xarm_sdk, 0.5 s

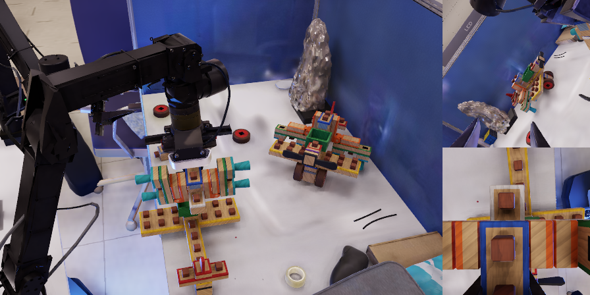R 361 -217 180, 2 -18 -98, -95 30 -7, 31. L 297 -7 235, 84 -54 4, -29 -53 -80, 44. Camera 161 -819 740, 31 71 -63, 92 -40 0
right.set_servo_cartesian([361.5, -216.8, 179.8, -175.7, -9.5, -107.9])
right.set_gripper_position(303)
left.set_servo_cartesian([296.9, -6.8, 234.9, -86.8, -36.9, -124.3])
left.set_gripper_position(430)

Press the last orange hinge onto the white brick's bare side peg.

right.set_servo_cartesian([345.2, -251.4, 162.1, -178.5, -19.5, -103.9])
right.set_gripper_position(0)
left.set_servo_cartesian([296.7, -7.1, 234.8, -86.9, -36.9, -124.3])
left.set_gripper_position(439)
